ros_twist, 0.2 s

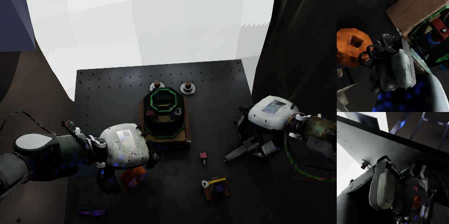R 429 -194 17, -28 67 -69, -92 -39 -1, 24, tips 41 95 65, 43 44 72, 23 74 2, 36 73 -13, 47 71 -29. L 383 99 37, -45 -26 -86, 51 -86 -1, 71, tips 32 -121 79, 30 -24 83, 25 -73 17, 41 -70 5, 56 -67 -8. Camera 160 47 690, 50 -6 -86, -13 -99 0

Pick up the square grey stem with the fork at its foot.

right_twist: {linear: {x: 0.000, y: 0.000, z: 0.000}, angular: {x: 0.00, y: 0.00, z: 0.00}}
right_gripper: {position: 0.000}
right_thumb: {thumb_x: 0.000, thumb_y: 0.000, thumb_z: 0.000}
right_index: {index_x: 0.000, index_y: 0.000, index_z: 0.000}
right_middle: {middle_x: 0.000, middle_y: 0.000, middle_z: 0.000}
right_ring: {ring_x: 0.000, ring_y: 0.000, ring_z: 0.000}
right_little: {little_x: 0.000, little_y: 0.000, little_z: 0.000}
left_twist: {linear: {x: -0.002, y: -0.007, z: 0.009}, angular: {x: 0.38, y: -0.63, z: 0.00}}
left_gripper: {position: 0.077}
left_thumb: {thumb_x: 0.000, thumb_y: 0.000, thumb_z: 0.000}
left_index: {index_x: 0.000, index_y: 0.000, index_z: 0.000}
left_middle: {middle_x: 0.000, middle_y: 0.000, middle_z: 0.000}
left_ring: {ring_x: 0.000, ring_y: 0.000, ring_z: 0.000}
left_little: {little_x: 0.000, little_y: 0.000, little_z: 0.000}
